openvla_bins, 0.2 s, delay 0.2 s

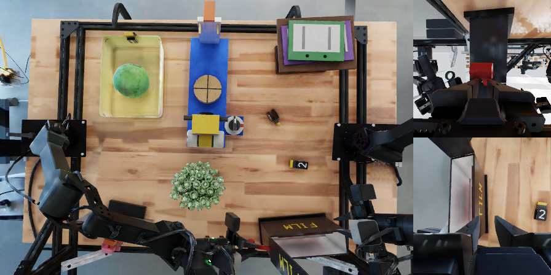R 325 212 542, -41 27 87, -8 -96 26, 20. L 128 304 610, 95 13 29, 12 -99 4, 9. Camera 737, -2 -3 -100

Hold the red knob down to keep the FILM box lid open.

128 116 123 128 127 128 63 128 128 128 128 128 128 27
